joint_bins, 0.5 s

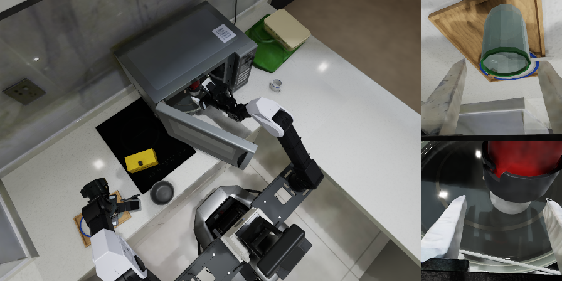R joints 7 140 -79 -39 0 0, 604 -247 108, 93 12 -36, 12 -99 -1, 76. L joints -4 135 -105 53 15 116, 425 355 86, 17 29 -94, -87 49 -1, 68. Camera 164 69 926, 26 -23 -94, -66 -75 0

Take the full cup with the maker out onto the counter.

128 128 127 129 128 128 192 128 128 128 128 128 128 172
